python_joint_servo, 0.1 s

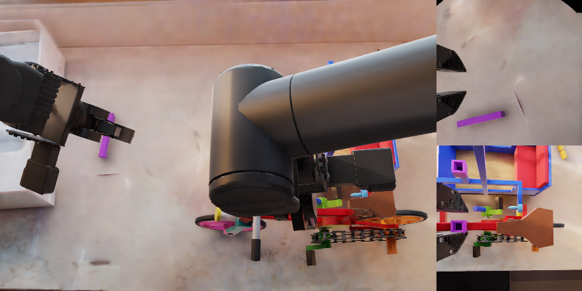R joints 70 -169 -66 -109 72 -80 9, 305 -95 171, 2 -25 -97, -100 -3 -1, 29. L joints -73 54 -80 -88 -72 -63 -21, 462 233 101, 17 -25 -95, 37 91 -17, 29. Camera 159 0 909, 32 6 -94, 2 -100 -6
right.servo_j([1.215, -2.947, -1.156, -1.902, 1.256, -1.393, 0.165])
right.gripper.move(0.029)
left.servo_j([-1.273, 0.943, -1.392, -1.544, -1.263, -1.105, -0.367])
left.gripper.move(0.029)

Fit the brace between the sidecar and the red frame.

right.gripper.move(0.030)
left.servo_j([-1.338, 0.730, -1.458, -1.121, -1.060, -1.234, -0.621])
left.gripper.move(0.030)
